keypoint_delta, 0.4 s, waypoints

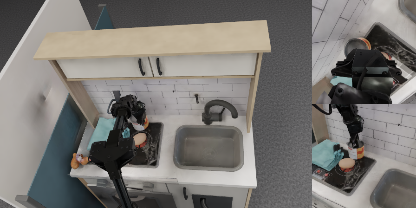R -210 831 602, 4 96 27, 46 22 -86, 29. Camera 984, -14 78 61, 99 17 0

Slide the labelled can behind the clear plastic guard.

R499522512500510475496501481
